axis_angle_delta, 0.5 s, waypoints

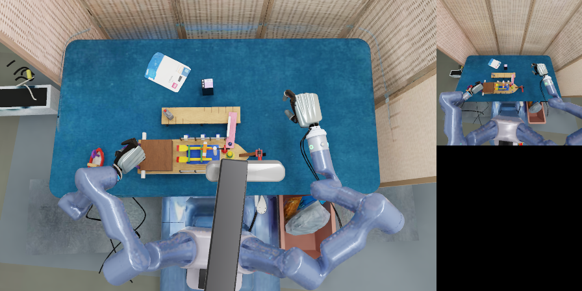R 500 -201 331, 19 65 -74, 88 23 42, 28, tips -33 84 130, -32 134 132, -28 83 92, -42 84 79, -72 98 93. L 354 371 149, 51 46 -73, 49 -85 -20, 0, tips 14 91 118, 11 114 118, 15 85 84, 29 85 71, 58 99 87. Camera 167 9 1422, 17 1 -99, 6 -100 0

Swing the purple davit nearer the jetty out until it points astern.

right gripper: 3.3; thumb: 0.0 0.0 0.0; index: 0.0 -0.1 0.0; little: 0.0 0.0 0.0
left position: 0.5 0.7 -0.1; rotation: 0.03 0.01 -1.00 6.2; thumb: 0.0 0.0 0.0; index: 0.0 0.0 0.0
